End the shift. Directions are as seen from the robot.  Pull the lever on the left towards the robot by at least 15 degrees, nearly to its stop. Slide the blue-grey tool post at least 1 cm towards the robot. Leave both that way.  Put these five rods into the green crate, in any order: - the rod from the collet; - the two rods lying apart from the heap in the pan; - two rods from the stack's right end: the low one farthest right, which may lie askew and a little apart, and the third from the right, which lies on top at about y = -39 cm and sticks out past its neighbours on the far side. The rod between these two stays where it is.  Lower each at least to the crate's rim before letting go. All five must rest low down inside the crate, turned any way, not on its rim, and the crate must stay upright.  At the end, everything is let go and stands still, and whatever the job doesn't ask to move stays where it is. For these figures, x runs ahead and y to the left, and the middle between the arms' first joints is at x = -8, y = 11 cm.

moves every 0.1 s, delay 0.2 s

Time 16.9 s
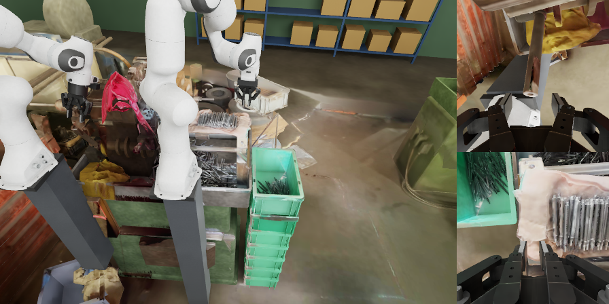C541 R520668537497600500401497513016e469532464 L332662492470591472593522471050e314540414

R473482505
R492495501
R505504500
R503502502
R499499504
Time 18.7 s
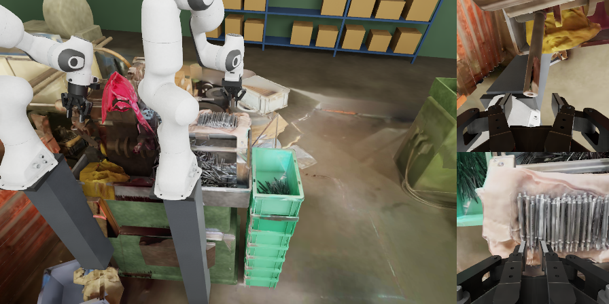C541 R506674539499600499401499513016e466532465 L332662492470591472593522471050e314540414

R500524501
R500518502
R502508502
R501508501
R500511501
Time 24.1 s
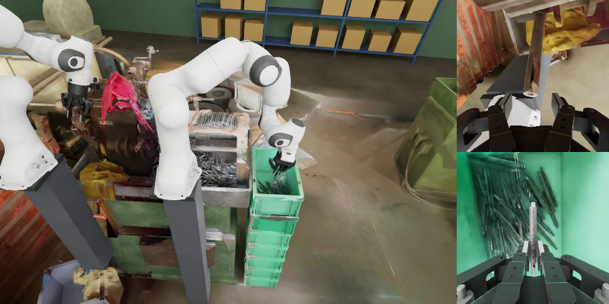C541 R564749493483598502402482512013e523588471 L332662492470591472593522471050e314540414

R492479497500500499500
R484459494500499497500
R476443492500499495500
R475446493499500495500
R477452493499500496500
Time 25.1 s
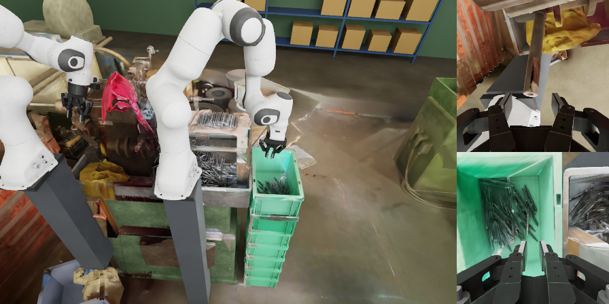C541 R549712489493600501401493511017e503553468 L332662492470591472593522471050e314540414

R468459514499499496500
R466461517499499496500
R465465522499500495500
R465468524499500495500
R465470527499500496500
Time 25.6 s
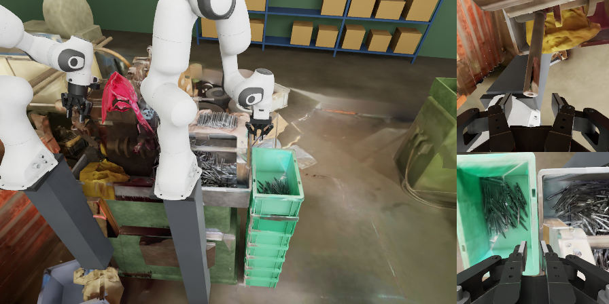C541 R532688498502600500401502510017e477535462 L332662492470591472593522471050e314540414

R466469526500500496500
R466469526500500496500
R464470526500500496500
R464470527499500496500
R465469527499500496500
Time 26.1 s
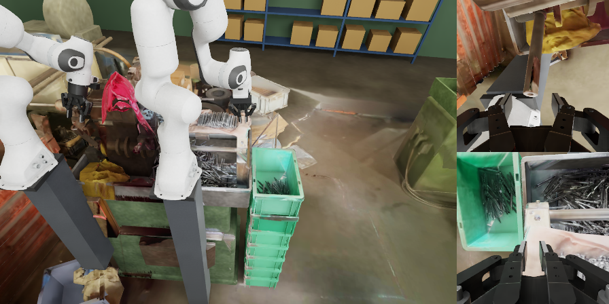C541 R516674511509600500401509509017e461528453 L332662492470591472593522471050e314540414

R480482514
R495495503
R504504497
R501502500
R498500501
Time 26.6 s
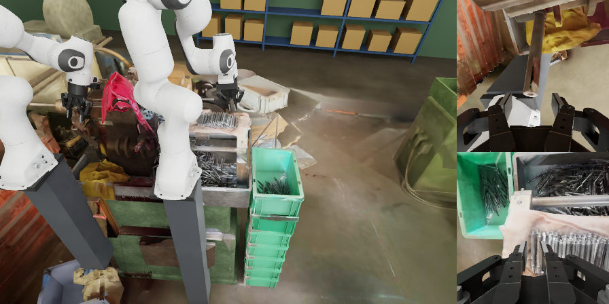C541 R506665519513599499401513509017e453527445 L332662492470591472593522471050e314540414

hold
hold
R501514500
R503529500
R505540500500501500500
R506538500
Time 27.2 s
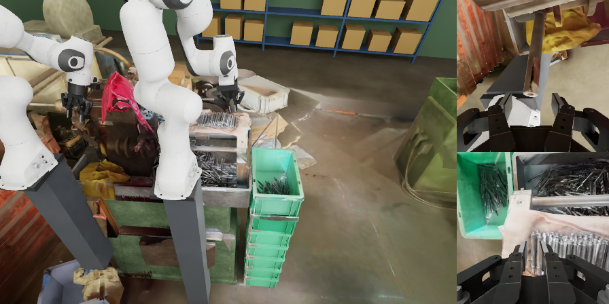C541 R506670519513599499401513509017e456528450 L332662492470591472593522471050e314540414

R506532501
R506533500501501499500
R505526500
R504518501
R503508502
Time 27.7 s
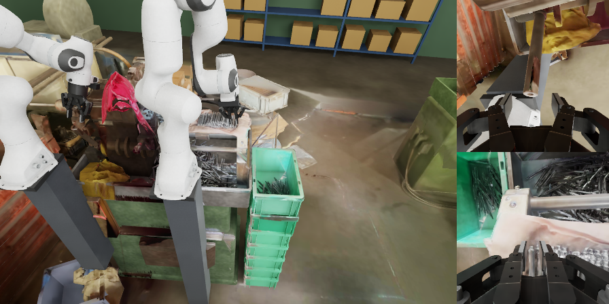C541 R508686519513599499401513511017e467532465 L332662492470591472593522471050e314540414

R502508501
R502507499
R502505500
R501501501500500500483
R501501501500500500483
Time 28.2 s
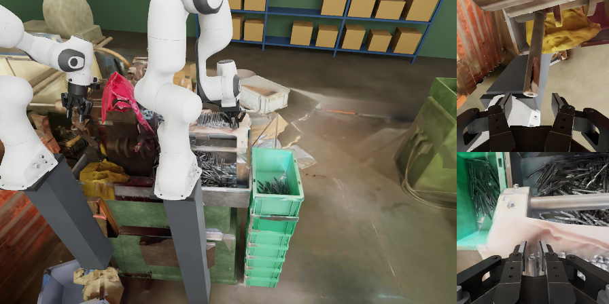C541 R509691519513599499402513511017e472535470 L332662492470591472593522471050e314540414

R501501500499500500487
R499502500499499500495
R500494500500500500495
R500485500500500500495
R514474493
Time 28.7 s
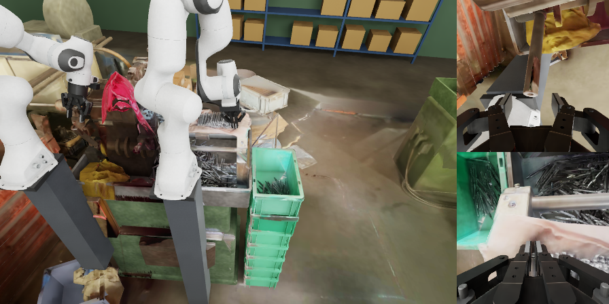C541 R509691519514599499402514511004e471534468 L332662492470591472593522471050e314540414

R528468486
R537469483
R533470485
R530470488
R533469487
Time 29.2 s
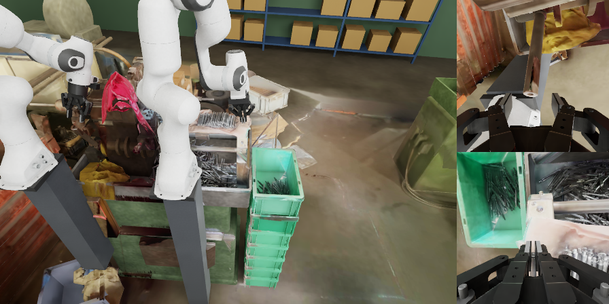C541 R520678514514599499402514511004e466530459 L332662492470591472593522471050e314540414

R520482491
R505495497
R495503501
hold
R503500499
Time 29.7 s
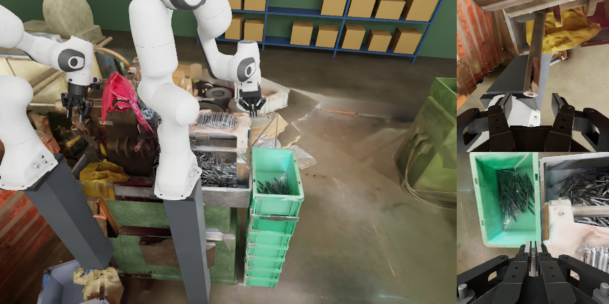C541 R530668510514599499402514511004e462528452 L332662492470591472593522471050e314540414

hold
hold
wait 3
R503502500e503501503
R511509498499498501495e512503509
R522520494497496502495e525508519
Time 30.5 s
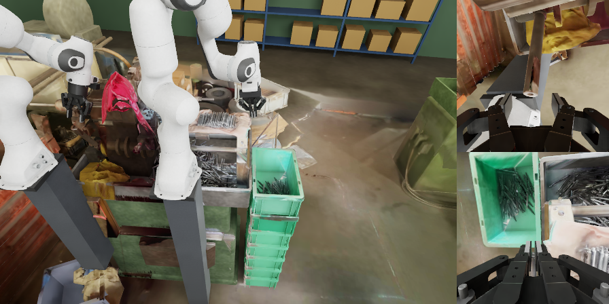C541 R530669510514599499402514511004e465529454 L332662492470591472593522471050e314540414

R533531489496494503495e538514526
R540541486496492504495e549521527
R541550482496491505495e557529524
R540559478497491507495e564538518
R537567475498490508495e567546510
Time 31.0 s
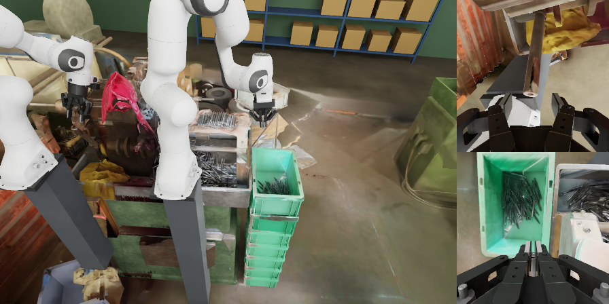C541 R544683504509599494400509500004e480536462 L332662492470591472593522471050e314540414

R532573471500490508495e566553500
R525575470502491508495e562558491
R516574470504492508495e554560483
R510569473505493507495e544558477
R504562476506494506495e534553475
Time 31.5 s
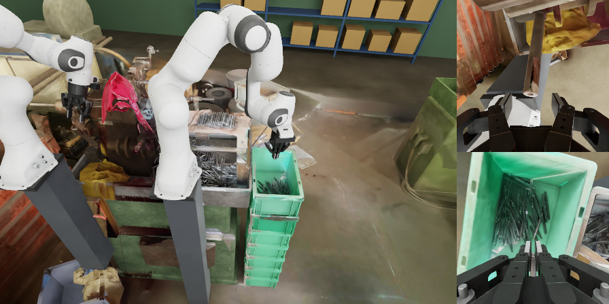C541 R560725487493600494402492481004e513564463 L332662492470591472593522471050e314540414

R499551482505495505495e525545477
R499536488504497503495e516533482
R500519495503498502495e508518489
R500505500e502505496
hold
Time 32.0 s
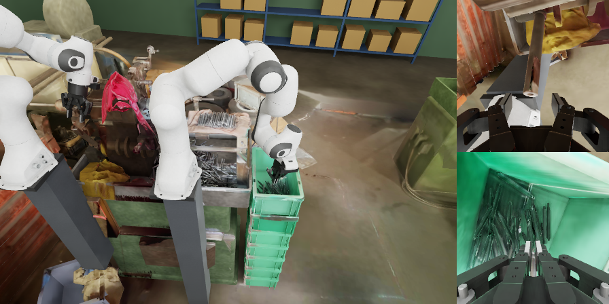C541 R559749477486599501405487473004e527585454 L332662492470591472593522471050e314540414

R500497501
hold
hold
hold
R500499500500500500514
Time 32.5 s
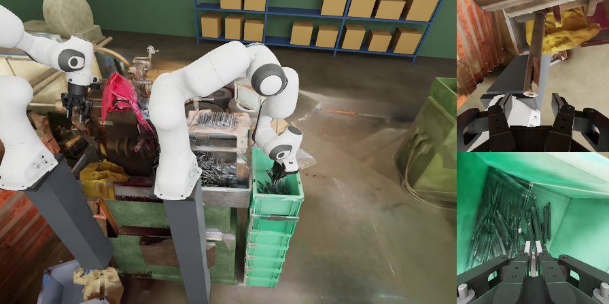C541 R560749477485599501405486472004e527587453 L332662492470591472593522471050e314540414

R500500500500500500510
R500500500500500500509
hold
R494484495499502498500
R488469491499504496500
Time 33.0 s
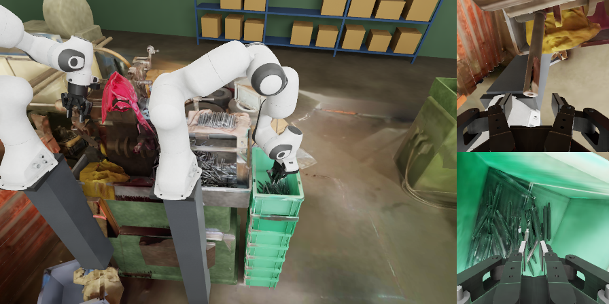C541 R559749477485599501405486472015e526585453 L332662492470591472593522471050e314540414

R483457487499504495500
R483460488499503496500
R485464487499503496500
R486464488499504496500
R490478493500502497500
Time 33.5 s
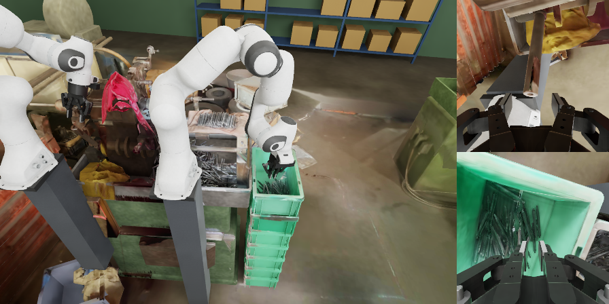C541 R553732473491600501403492478014e520570453 L332662492470591472593522471050e314540414

R497493498
R502505500
R502503500
hold
hold
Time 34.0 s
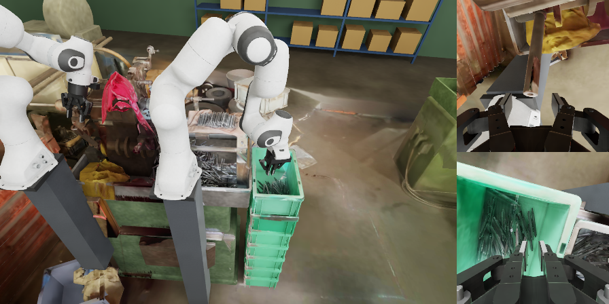C541 R550725470494600501402494481014e515562453 L332662492470591472593522471050e314540414

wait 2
Re500500501
R499501501500497501500e500501501
R497501501500493501500e501501499
R494502502500489501500e501501498
R492502503501486502500e502501496
R490503502501483502500e502502494
R490503503502480502500e502502493
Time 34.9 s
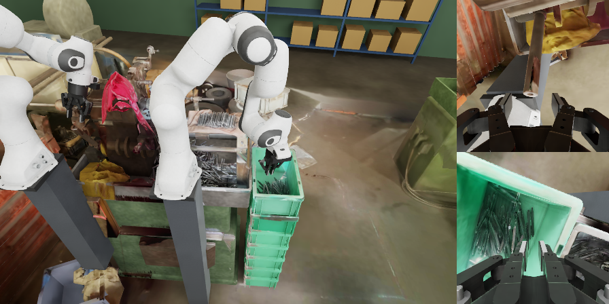C541 R548725471493600500406493466014e516562452 L332662492470591472593522471050e314540414

R488503503502477502500e503502492
R486503503502475503500e502502491
R486503503502472503500e502502491
R485503503503470503500e502502490
R484503503504468503500e503502490
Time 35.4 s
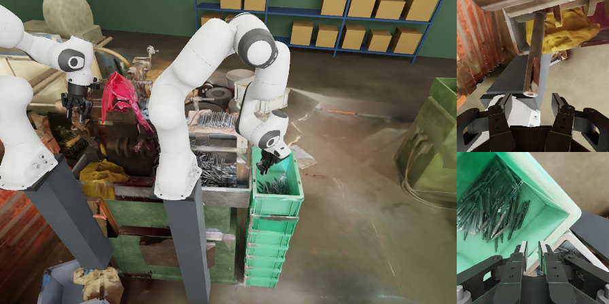C541 R543726472490599499428492431014e516562450 L332662492470591472593522471050e314540414

R483502502504466503500e502502488
R483501501504464503500e502502488
R483501501504463502500e502502488
R483501500504462502500e502502488
R483502499504461502500e502503487
